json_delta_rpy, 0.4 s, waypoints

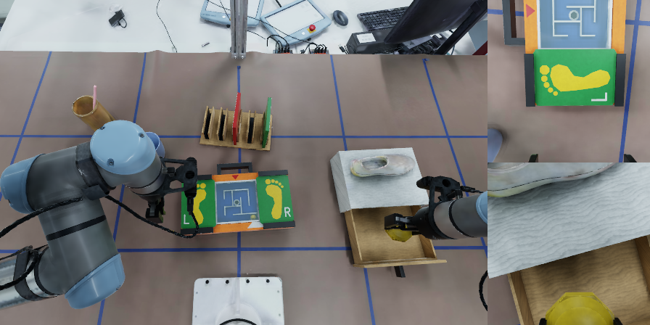R 248 -449 135, 0 0 -100, -22 -98 0, 68. L 334 193 196, -1 11 -99, -100 -5 0, 88. Camera 191 -3 820, 35 -2 -94, -2 -100 2

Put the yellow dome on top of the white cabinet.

{"right": {"position": {"x": 75.1, "y": -53.1, "z": -1.7}, "rotation": {"roll": 0.1, "pitch": 0.0, "yaw": 0.0}, "grip": 0.32}, "left": {"position": {"x": 0.1, "y": 0.1, "z": -0.1}, "rotation": {"roll": -0.1, "pitch": 0.0, "yaw": 0.0}}}
